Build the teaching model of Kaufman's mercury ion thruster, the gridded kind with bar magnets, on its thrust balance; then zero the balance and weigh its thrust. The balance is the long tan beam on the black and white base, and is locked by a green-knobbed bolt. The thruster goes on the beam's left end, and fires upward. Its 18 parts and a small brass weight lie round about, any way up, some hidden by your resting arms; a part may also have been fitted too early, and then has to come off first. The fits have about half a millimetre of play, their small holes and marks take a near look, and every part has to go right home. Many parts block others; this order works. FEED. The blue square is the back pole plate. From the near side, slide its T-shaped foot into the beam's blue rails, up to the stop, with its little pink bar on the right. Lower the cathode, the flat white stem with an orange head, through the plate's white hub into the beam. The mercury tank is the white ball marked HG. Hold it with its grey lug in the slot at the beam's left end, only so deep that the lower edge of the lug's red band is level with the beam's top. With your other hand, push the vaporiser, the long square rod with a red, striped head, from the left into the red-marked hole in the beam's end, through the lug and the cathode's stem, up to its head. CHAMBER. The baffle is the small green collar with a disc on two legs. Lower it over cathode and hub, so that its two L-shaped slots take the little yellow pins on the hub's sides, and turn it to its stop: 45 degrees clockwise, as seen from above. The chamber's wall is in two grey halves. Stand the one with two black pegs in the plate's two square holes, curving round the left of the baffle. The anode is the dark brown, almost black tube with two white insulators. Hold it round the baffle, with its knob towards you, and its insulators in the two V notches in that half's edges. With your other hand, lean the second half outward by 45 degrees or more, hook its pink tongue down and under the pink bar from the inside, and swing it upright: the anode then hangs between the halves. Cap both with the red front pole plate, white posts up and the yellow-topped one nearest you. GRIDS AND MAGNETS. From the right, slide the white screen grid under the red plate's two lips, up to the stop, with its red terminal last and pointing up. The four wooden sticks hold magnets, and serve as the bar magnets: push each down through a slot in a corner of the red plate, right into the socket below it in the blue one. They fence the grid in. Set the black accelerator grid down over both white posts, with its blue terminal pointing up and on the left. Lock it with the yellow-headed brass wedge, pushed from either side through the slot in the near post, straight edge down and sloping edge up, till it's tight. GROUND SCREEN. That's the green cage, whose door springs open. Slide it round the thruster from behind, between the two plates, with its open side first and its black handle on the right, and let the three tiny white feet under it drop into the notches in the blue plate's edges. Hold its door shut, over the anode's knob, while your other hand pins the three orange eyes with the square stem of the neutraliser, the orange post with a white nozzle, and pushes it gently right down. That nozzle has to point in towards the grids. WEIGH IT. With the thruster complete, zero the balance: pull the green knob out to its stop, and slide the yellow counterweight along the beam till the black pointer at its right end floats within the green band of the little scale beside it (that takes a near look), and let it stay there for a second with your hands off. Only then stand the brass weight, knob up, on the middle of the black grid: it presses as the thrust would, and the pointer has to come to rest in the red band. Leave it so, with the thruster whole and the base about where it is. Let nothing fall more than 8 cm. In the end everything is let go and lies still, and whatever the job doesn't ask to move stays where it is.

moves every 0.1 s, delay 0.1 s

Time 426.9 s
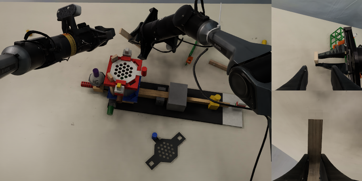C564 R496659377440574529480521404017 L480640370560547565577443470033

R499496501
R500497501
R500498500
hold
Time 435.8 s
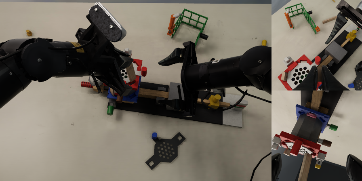C564 R515630321434572522499528404090 L497610326559566546560502420007

L500502500
L500503500499500500494
L499503499
L499503499
L499503499
L500502500
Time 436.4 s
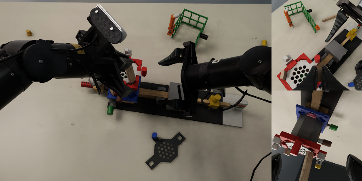C564 R515630321434572522499528404090 L497611325559567545560502420007

hold
hold
hold
hold
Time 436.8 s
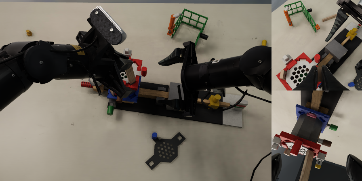C564 R515630321434572522499528404090 L497612325559567546560502420007

hold
hold
hold
hold
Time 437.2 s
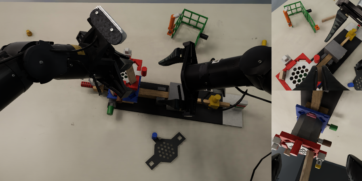C564 R515630321434572522499528404090 L497612325559566545560501420007

L498501502500500500508
L498502502
L499503502
L499503501
L500503501
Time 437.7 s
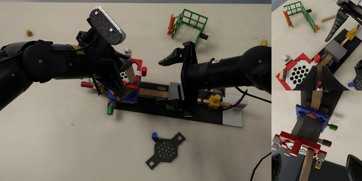C564 R515630321434572522499528404090 L497612325560566545560501420007

L500502501
hold
hold
hold
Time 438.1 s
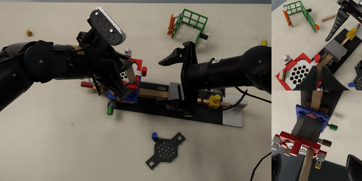C564 R515630321434572522499528404090 L497613326560566545560501420007

hold
L498500499
L496500497
L496500497
L496499497
L497498497
L497498497
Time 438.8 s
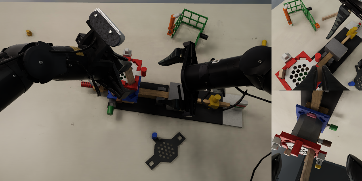C564 R515630321434572522499528404090 L496614325559567545560500420007

L499498497500500501500
L500499497
L502499499499500503500
L504499500498500505500
